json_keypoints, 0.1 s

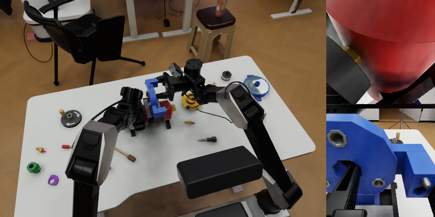R 468 14 173, 4 100 3, 100 -4 1, 67. L 441 58 52, 48 -30 -83, 86 -4 51, 84. Camera -51 109 805, 55 -16 -82, -27 -96 0
{"right": {"points": [463.8, -106.3, 168.9, 424.8, 15.3, 172.6, 512.0, 11.9, 173.2]}, "left": {"points": [383.7, 94.4, 151.5, 485.6, 56.1, 79.0, 396.2, 60.0, 25.9]}}

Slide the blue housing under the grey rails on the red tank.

{"right": {"points": [470.1, -103.2, 168.2, 453.0, 17.7, 171.9, 499.4, 15.4, 172.0]}, "left": {"points": [380.5, 95.7, 152.7, 463.3, 58.4, 68.3, 409.3, 62.1, 36.9]}}
